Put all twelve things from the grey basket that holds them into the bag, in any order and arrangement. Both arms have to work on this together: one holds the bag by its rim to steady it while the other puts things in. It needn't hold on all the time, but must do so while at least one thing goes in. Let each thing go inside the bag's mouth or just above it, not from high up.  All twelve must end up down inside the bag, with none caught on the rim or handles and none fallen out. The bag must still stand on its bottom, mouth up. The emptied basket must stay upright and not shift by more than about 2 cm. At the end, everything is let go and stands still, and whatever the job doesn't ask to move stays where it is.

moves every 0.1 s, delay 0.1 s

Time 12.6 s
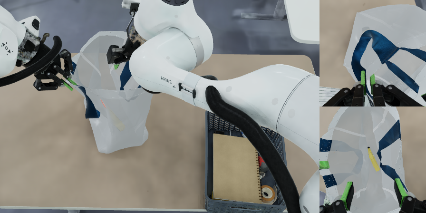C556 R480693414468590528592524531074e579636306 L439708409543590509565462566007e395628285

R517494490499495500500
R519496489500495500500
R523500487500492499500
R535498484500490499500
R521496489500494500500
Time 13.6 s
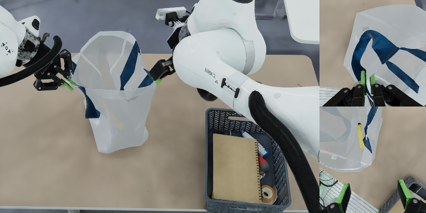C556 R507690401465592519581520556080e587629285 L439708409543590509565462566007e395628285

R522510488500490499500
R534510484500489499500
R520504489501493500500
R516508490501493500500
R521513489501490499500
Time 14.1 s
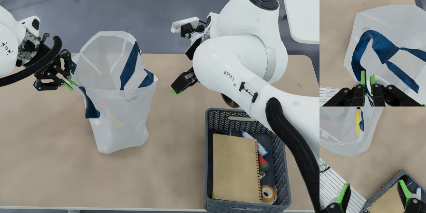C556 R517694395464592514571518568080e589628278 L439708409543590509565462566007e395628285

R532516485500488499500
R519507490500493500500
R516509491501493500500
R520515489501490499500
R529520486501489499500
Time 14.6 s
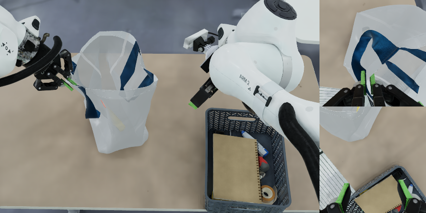C556 R529700390464593508559515580080e591628273 L439708409543590509565462566007e395628285

R527518486501488499500
R524520487501488499500
R525521487501488499500
R525523489502488499500
R524523489502489499500
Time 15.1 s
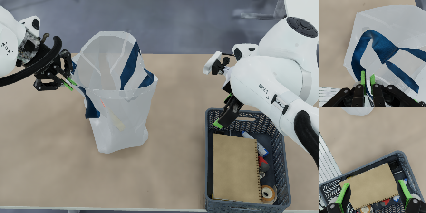C556 R543711384465594502539513591080e593628268 L439708409543590509565462566007e395628285

R523525490502489499500
R514514495501493499500
R512517497501494499500
R513523497502491499500
R518531496502490500500
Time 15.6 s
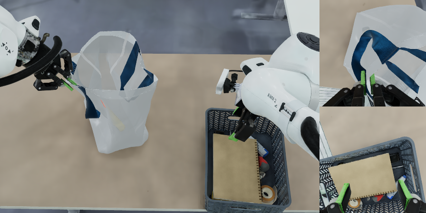C556 R552721380467594498524510597080e595628267 L439708409543590509565462566007e395628285

R512520499502493500500
R504514502501496500500
R501515504501497499500
R503519505500497499500
R503515504500497500500
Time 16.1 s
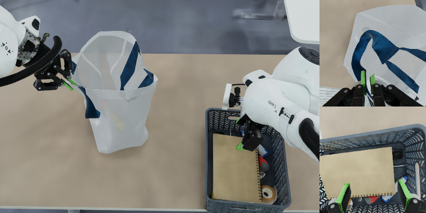C556 R557732379468595497513508599080e595628270 L439708409543590509565462566007e395628285

R502509503
R501507502501498500500
R500508502
R500508502
R501508503500499500500
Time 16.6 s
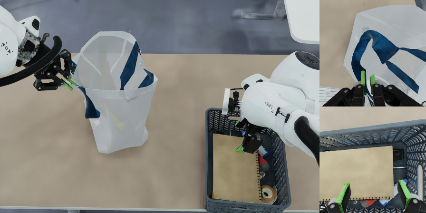C556 R557737380469595496509508599080e595628274 L439708409543590509565462566007e395628285

R501508503500498500500
R501504502
R500501502
hold
hold
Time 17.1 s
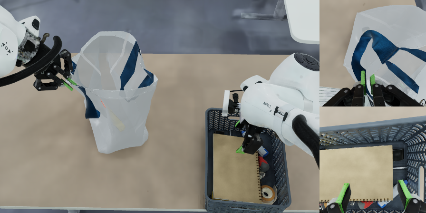C556 R558739381469595495508508599080e595628276 L439708409543590509565462566007e395628285

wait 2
R500512502
R500525504499500500500
R500530504
R499523503
R499511501
R499508500
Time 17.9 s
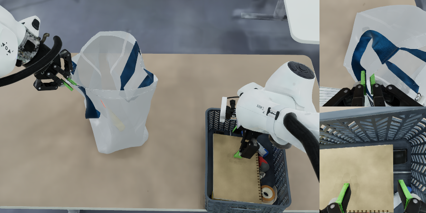C556 R558749382469595494508509599080e594628283 L439708409543590509565462566007e395628285

R500507501
R500506501
R499503498497500501500
R499503496494500501500
R499503494491500501500
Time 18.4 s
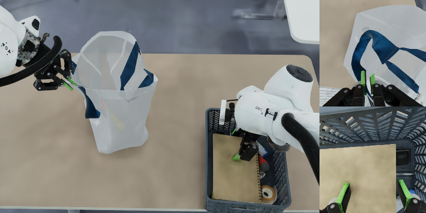C556 R558752381469595492508511599080e594629285 L439708409543590509565462566007e395628285

R500503494491500501500
R500502492491500501500
R500502493492500501500
R499504491487500501500
R499506489483500501500
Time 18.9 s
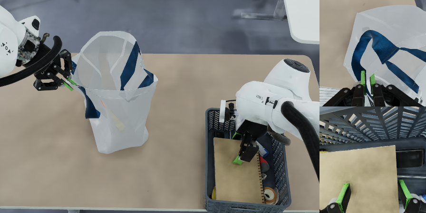C556 R557753377467591477508527596080e593630291 L439708409543590509565462566007e395628285

R500504491485499501500
R500501493491500501500
R500490494493500500500
R500481497491500501500
R501474500490500501500
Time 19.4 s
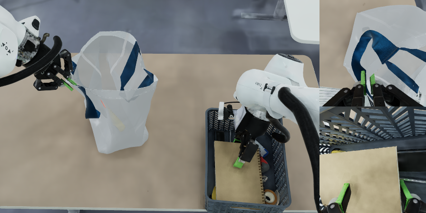C556 R557753372466584458507547588080e593632300 L439708409543590509565462566007e395628285

R501475499489500501500
R500473497490499501500
R499470496490499501500
R500470495490500501500
R500473494490500501500
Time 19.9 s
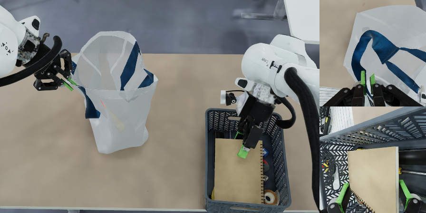C556 R557738371465575444506562578080e593633304 L439708409543590509565462566007e395628285

R500486497494500501500
R500496500
hold
hold
hold
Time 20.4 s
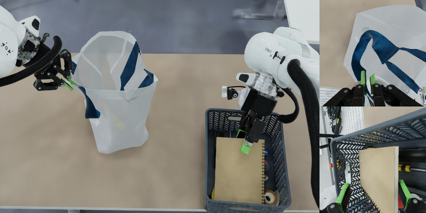C556 R557733370464570439505567574080e594634305 L439708409543590509565462566007e395628285

R500497497500500500460
R500494495500500500460
R501489496500500500460
R501487498500500500460
R501488500500500500460
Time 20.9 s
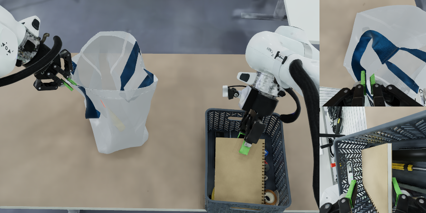C556 R557730369464571439505567574054e594633303 L439708409543590509565462566007e395628285

R501488500500500500460
R501487497500500500460
R501486495499500500468
R500485492499501500477
R499485489500501500486
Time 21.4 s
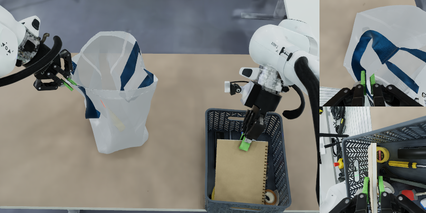C556 R557724368464570438505567574012e594632301 L439708409543590509565462566007e395628285

R500480495501500500489
R500474498500500500489
R500468504499500500489
R501466505
R501478503
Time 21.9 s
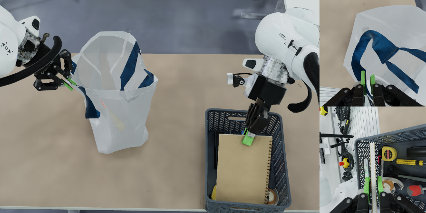C556 R557713367464571439505567574010e595631297 L439708409543590509565462566007e395628285

R500492500
R499502499
hold
R499498501
hold
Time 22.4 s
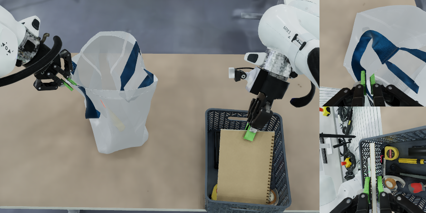C556 R557709367464570439506567574010e595631296 L439708409543590509565462566007e395628285

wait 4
R500479503501503500490
R499458506502505501490
R499446505505511502490
R499452501505516503490
R496463501506518503490
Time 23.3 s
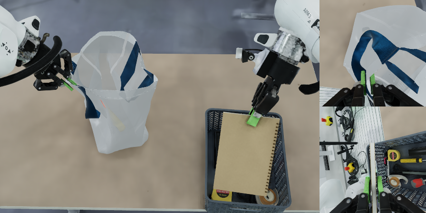C556 R557692369456572447513564576010e596630291 L439708409543590509565462566007e395628285

R494467503507517503490
R486469509507517502490
R482469512507517502490
R477468517507517502490
R474468518507517502490
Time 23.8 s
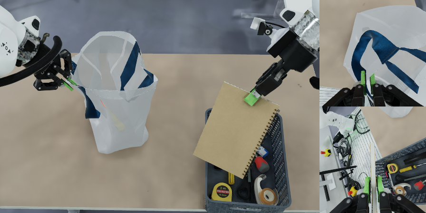C556 R551674374440575472534556575010e597628276 L439708409543590509565462566007e395628285

R471469521508517501490
R470469523508517501490
R467469525508517500490
R467468526508517500490
R465469528508517500490
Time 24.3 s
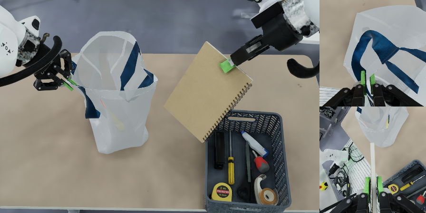C556 R535656385434575502556547568010e595628268 L439708409543590509565462566007e395628285

R465470528508517499490
R465472528508517498490
R464473529508517498490
R467480526507515498490
R472486523507513498490
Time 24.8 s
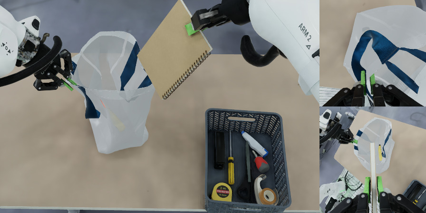C556 R516641398440574532575538554010e591628269 L439708409543590509565462566007e395628285

R476489520506512498490
R475496519505512499490
R471504519504511499490
R471508520505511499490
R478515518502508504490
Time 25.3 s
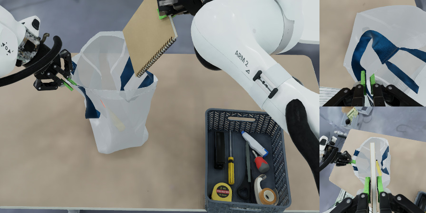C556 R501640407450571549586532540010e588628275 L439708409543590509565462566007e395628285

R486523516499505509490
R492529516498503510490
R490529513498501508490
R489529509496499507490
R492530510495498506490
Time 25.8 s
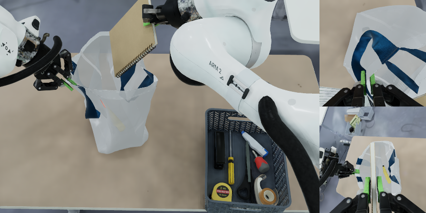C556 R493653413445567550583545532010e586629281 L439708409543590509565462566007e395628285

R489529513496497500490
R483528511496496495490
R480526511495496493490
R481525513494496491490
R481524513494495488490
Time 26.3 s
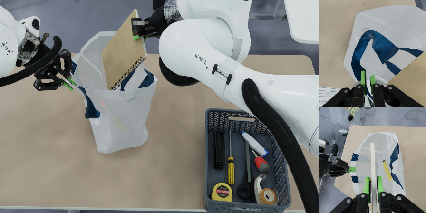C556 R486669418445574539583545532010e585631294 L439708409543590509565462566007e395628285

R483516510496496490490
R484517509497498490490
R485523507497498489490
R481527507496498488490
R483527509497498491490
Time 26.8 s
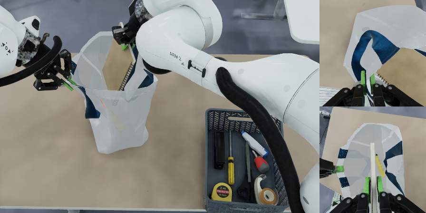C556 R477682421459587529589530534010e579639311 L439708409543590509565462566007e395628285

R487527506498499491490
R487527503499499492490
R490517503500499495490
R495513503501500497490
R499512501501500497490
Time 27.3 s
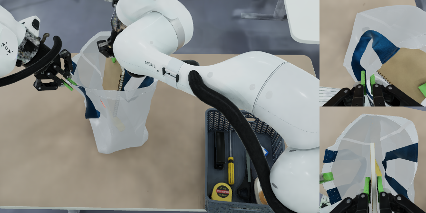C556 R470696423470592524591520535010e571647321 L439708409543590509565462566007e395628285

R495516498501500497490
R494513500502500498490
R498509503
R498507501501500498490
R498506501
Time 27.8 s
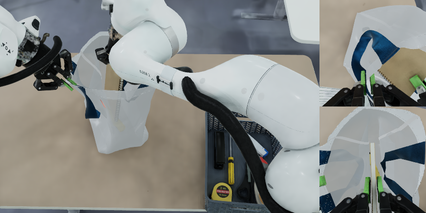C556 R469702423474593525592516535010e569648322 L439708409543590509565462566007e395628285

R497506501
R498506502501500499490
R498506502
R497503501
hold
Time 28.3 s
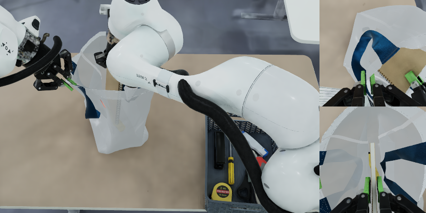C556 R468705422475594525592515535010e568650322 L439708409543590509565462566007e395628285

hold
hold
hold
hold
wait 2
R501499500501499499514
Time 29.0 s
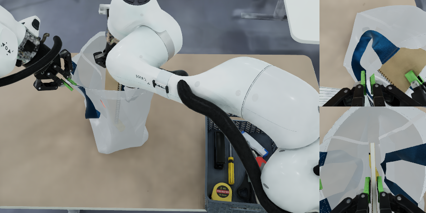C556 R468705423475593526592515535010e568649322 L439708409543590509565462566007e395628285

R501499500500499499513
R512485494500501500513
R523473488499502500505
R531471482499502499500
R529481481
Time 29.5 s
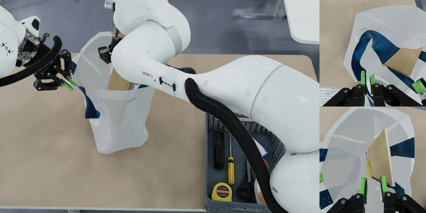C556 R474697420476593527593514534023e572645318 L439708409543590509565462566007e395628285

R526490485499501499500
R529491485499502499500
R530491482499502498500
R530494481498502498500
R530497483498502499500
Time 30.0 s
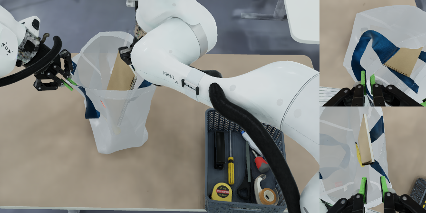C556 R489691412480594526595512529023e579636305 L439708409543590509565462566007e395628285

R532499483499502499500
R532500482499502499500
R530502481499502499500
R530504482499502499500
R531505483499503498500
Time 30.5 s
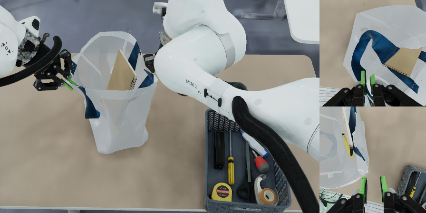C556 R506690404483595525596510524023e585630291 L439708409543590509565462566007e395628285

R530506482499503499500
R529509482498503499500
R530510483498502499500
R529511484499502498500
R528513483499503498500
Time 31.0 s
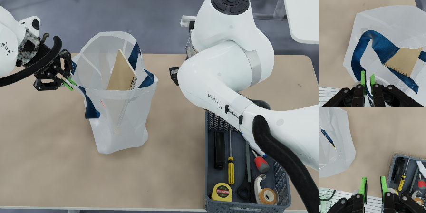C556 R522693396488596523598508518023e589628277 L439708409543590509565462566007e395628285

R528514483499503499500
R527515485499503499500
R528516485498503499500
R526518485498503499500
R526519485499503499500
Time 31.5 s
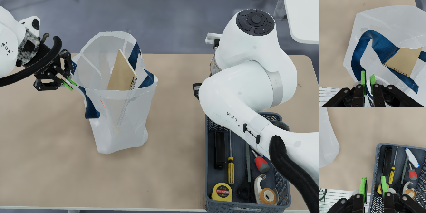C556 R537701388492597521599506510023e592628266 L439708409543590509565462566007e395628285

R526520485499503498500
R525520485499503498500
R525520488499503499500
R525522488499503499500
R523524487498503499500
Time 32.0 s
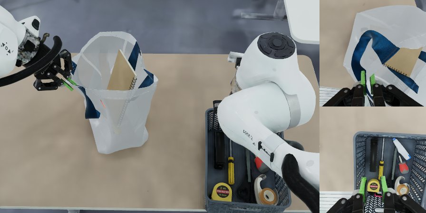C556 R551711381496598519600504503023e593630258 L439708409543590509565462566007e395628285

R521525488498503498500
R521526490499503498500
R521527491499503499500
R519529493499502499500
R516530495499502499500
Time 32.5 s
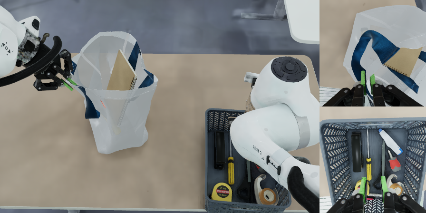C556 R562724375499599516600502496023e594630254 L439708409543590509565462566007e395628285

R513529496499502499500
R508519498
R504515501
R502515502500500499500
R503519501
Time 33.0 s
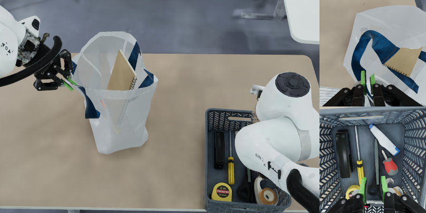C556 R567735374500599515600501493023e594630256 L439708409543590509565462566007e395628285

R503515502
R502510501500500499500
R501509501
R501508501
R501508501499500499500
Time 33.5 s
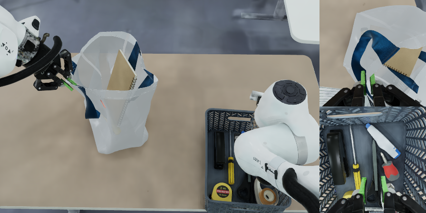C556 R568742374500599515600501493023e593629260 L439708409543590509565462566007e395628285

R502508501
R501508502
R500504502
R500502500
hold
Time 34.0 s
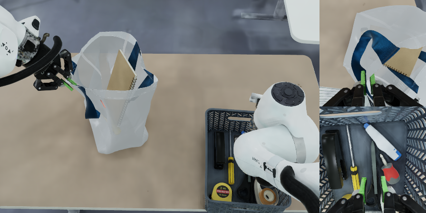C556 R569745374501599514600501492023e593629263 L439708409543590509565462566007e395628285

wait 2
R500511502
R501520504
R500524506
R500512504
R499507501
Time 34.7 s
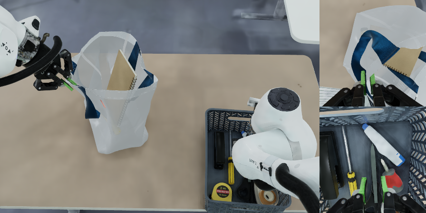C556 R569752376501599514600500492023e592628268 L439708409543590509565462565007e395628285

R500508500
R500512500
R500510502
R500508502
R500507501
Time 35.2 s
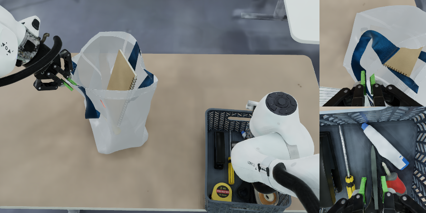C556 R569755376501599514600500492023e592628271 L439708409543590509565462565007e395628285

R500509501
R500508501
R500505501
hold
hold
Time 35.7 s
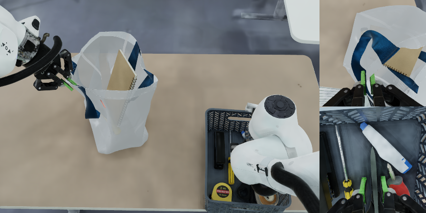C556 R569759376501599514600500492023e592628274 L439708409543590509565462565007e395628285

hold
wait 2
R500500500500501500476
R500500500500501500476
R500500500500500500480
R500500500500500500488
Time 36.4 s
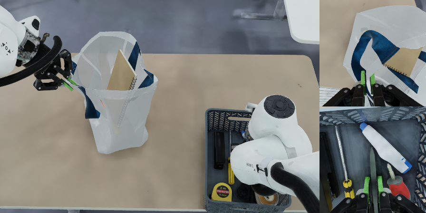C556 R569758376501599514600500492010e592628274 L439708409543590509565462565007e395628285

R500500500500500500491
R500500500500500500491
R499486499500500500491
R498472498501499501491
R495453497
R492447495501499502491
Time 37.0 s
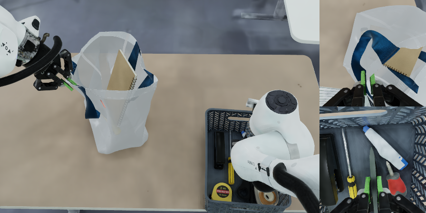C556 R568751376501599515600500493009e592628269 L439708409543590509565462566007e395628285

R486446499501499503491
R483447502501498503491
R477450506501498503491
R473451508501498504491
R468456511502498505491
